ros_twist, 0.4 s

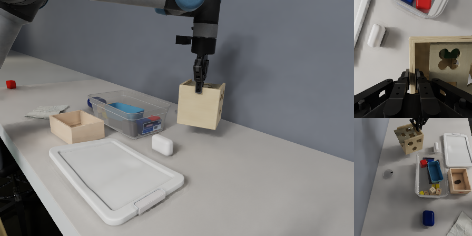R 674 -259 198, -1 1 -100, 89 46 0, 10. Camera 72 -748 348, 68 66 -32, 71 -70 6

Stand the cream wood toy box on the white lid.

twist: {linear: {x: -0.185, y: -0.108, z: 0.019}, angular: {x: 0.05, y: -0.04, z: 1.28}}
gripper: {position: 0.000}
